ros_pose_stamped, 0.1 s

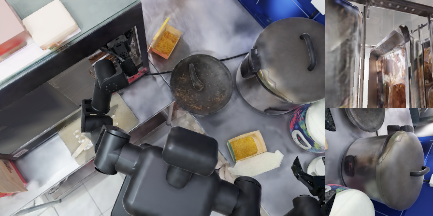R 269 -456 416, 78 26 -57, 34 -94 3, 95. L 485 480 442, 64 67 -37, -74 67 -7, 95. Camera 7 49 1428, 22 9 -97, 36 -93 0
right_pose: {position: {x: 0.2694, y: -0.4559, z: 0.4164}, orientation: {x: -0.871, y: -0.159, z: -0.461, w: 0.066}}
right_gripper: {position: 0.0946}
left_pose: {position: {x: 0.4853, y: 0.4803, z: 0.4423}, orientation: {x: -0.355, y: 0.747, z: 0.201, w: 0.525}}
left_gripper: {position: 0.0946}

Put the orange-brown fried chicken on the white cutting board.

left_pose: {position: {x: 0.4910, y: 0.4869, z: 0.4370}, orientation: {x: -0.356, y: 0.746, z: 0.203, w: 0.524}}
left_gripper: {position: 0.0945}
